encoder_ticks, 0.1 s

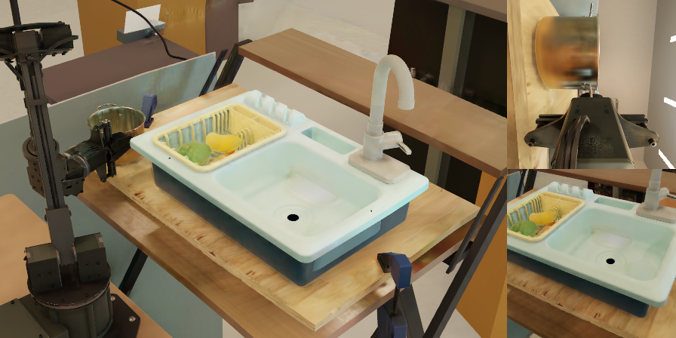R joints 70 28 47 -123 81 76, 233 249 60, 97 25 -1, 0 1 100, 4. Camera -275 -656 665, 55 63 -54, 76 -65 1
2845,2363,2586,649,2971,2913,4

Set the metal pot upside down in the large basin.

2844,2272,2607,657,2940,2862,0
